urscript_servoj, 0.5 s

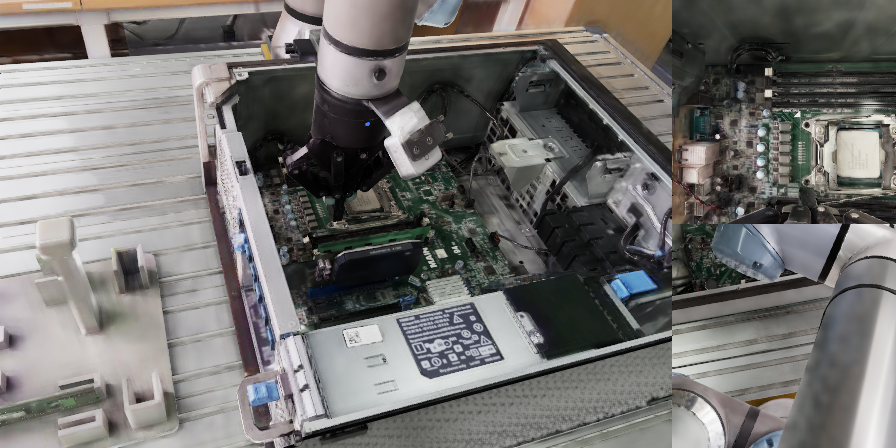R joints 56 -92 139 -135 -91 -33, 364 -88 64, 1 -1 -100, 1 100 -1, 0. Camera 764 -267 510, -62 28 -73, 30 95 11
servoj([0.9786, -1.6117, 2.4174, -2.3624, -1.5938, -0.5802])
rq_move(255)

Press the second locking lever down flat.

servoj([0.9664, -1.5622, 2.4448, -2.4361, -1.5945, -0.5926])
